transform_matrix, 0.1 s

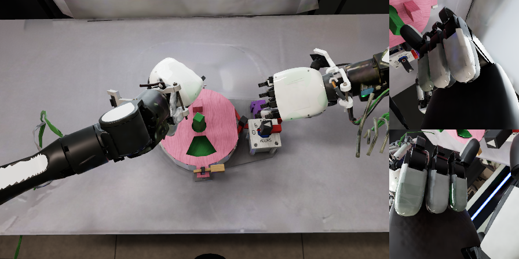R 437 -160 153, -18 16 -97, 5 -98 -17, 36, tips 32 101 74, 36 42 79, 25 72 2, 41 69 -11, 56 66 -23. L 415 66 177, -25 -25 -93, 90 -41 -13, 27, tips 29 -100 74, 32 -51 80, 11 -76 7, 25 -76 -5, 41 -76 -18. Camera 149 -4 856, 33 4 -94, 1 -100 -3
right matrix: 0.982 0.052 -0.182 0.437 0.082 -0.983 0.163 -0.160 -0.170 -0.175 -0.970 0.153; gripper: 0.036; thumb: 0.032 0.101 0.074; index: 0.036 0.042 0.079; middle: 0.025 0.072 0.002; ring: 0.041 0.069 -0.011; little: 0.056 0.066 -0.023
left matrix: 0.347 0.905 -0.247 0.415 0.877 -0.407 -0.255 0.066 -0.331 -0.129 -0.935 0.177; gripper: 0.027; thumb: 0.029 -0.100 0.074; index: 0.032 -0.051 0.080; middle: 0.011 -0.076 0.007; ring: 0.025 -0.076 -0.005; little: 0.041 -0.076 -0.018

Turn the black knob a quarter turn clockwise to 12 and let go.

right matrix: 0.982 0.051 -0.182 0.437 0.081 -0.983 0.164 -0.160 -0.170 -0.176 -0.970 0.153; gripper: 0.043; index: 0.037 0.042 0.079
left matrix: 0.324 0.911 -0.254 0.409 0.885 -0.387 -0.261 0.101 -0.336 -0.140 -0.931 0.172; gripper: 0.034; thumb: 0.029 -0.100 0.073; index: 0.031 -0.052 0.079
